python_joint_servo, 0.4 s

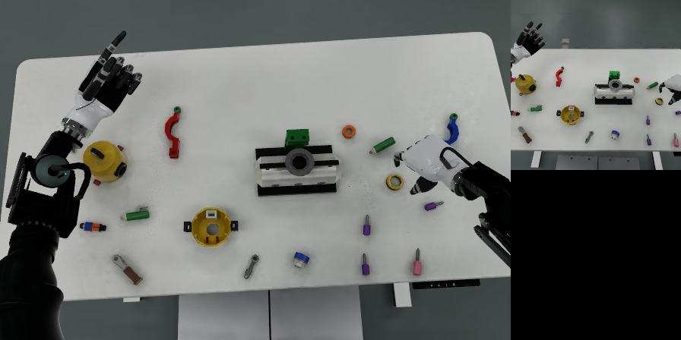R joints 46 -48 21 79 -113 13 6, 428 -288 45, -16 33 -93, 92 39 -2, 55, tips -42 114 191, -42 184 204, -49 122 151, -69 128 142, -89 134 133. L joints -52 21 -37 -23 -31 -40 11, 608 266 259, 52 -45 73, 83 6 -55, 103, tips 35 64 194, 36 194 203, 44 111 155, 65 115 148, 87 119 142. Camera 158 27 959, 30 0 -95, 0 -100 0
right.servo_j([0.800, -0.841, 0.363, 1.386, -1.972, 0.219, 0.111])
right.gripper.move(0.055)
right.move_thumb(-0.042, 0.114, 0.191)
right.move_index(-0.042, 0.184, 0.204)
right.move_middle(-0.049, 0.122, 0.151)
right.move_ring(-0.069, 0.128, 0.142)
right.move_little(-0.089, 0.134, 0.133)
left.servo_j([-0.905, 0.363, -0.654, -0.400, -0.547, -0.694, 0.195])
left.gripper.move(0.103)
left.move_thumb(0.035, 0.064, 0.194)
left.move_index(0.036, 0.194, 0.203)
left.move_middle(0.044, 0.111, 0.155)
left.move_ring(0.065, 0.115, 0.148)
left.move_little(0.087, 0.119, 0.142)

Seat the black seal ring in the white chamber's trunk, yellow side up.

right.servo_j([0.783, -0.802, 0.353, 1.359, -1.996, 0.190, 0.079])
